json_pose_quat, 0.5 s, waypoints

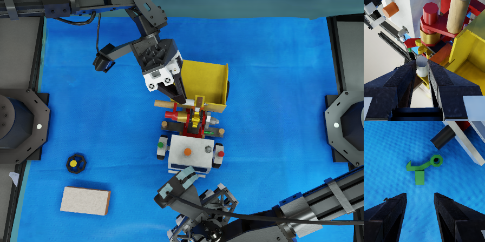R -198 -18 49, 20 15 -97, 66 -75 2, 28. L 28 20 170, -68 -39 -63, 70 -8 -71, 11. Camera -136 20 657, 23 -1 -97, 1 -100 1
{"right": {"position": [-0.198, -0.018, 0.049], "rotation": [0.037, -0.928, -0.351, -0.124], "gripper": 0.028}, "left": {"position": [0.028, 0.020, 0.170], "rotation": [0.130, -0.609, -0.665, 0.413], "gripper": 0.011}}

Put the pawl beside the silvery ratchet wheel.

{"right": {"position": [-0.192, -0.014, 0.024], "rotation": [0.036, -0.927, -0.351, -0.123], "gripper": 0.023}, "left": {"position": [0.029, 0.022, 0.170], "gripper": 0.000}}
